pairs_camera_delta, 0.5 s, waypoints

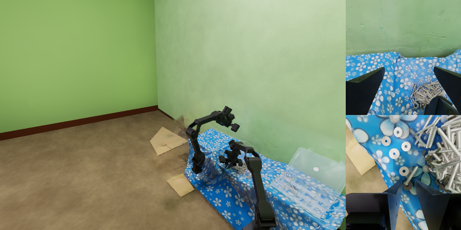R 445 424 1364, -20 82 53, 98 19 8, 24. L 495 107 1397, 67 43 61, 51 32 -79, 86. Camera 917, 0 -93 -37

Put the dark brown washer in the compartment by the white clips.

R: position x=+1 y=+4 z=+1 rotation rx=-0.6 ry=-0.1 rz=+0.4 grip=-9 | L: position x=+0 y=+0 z=+0 rotation rx=+0.1 ry=+0.0 rz=+0.0
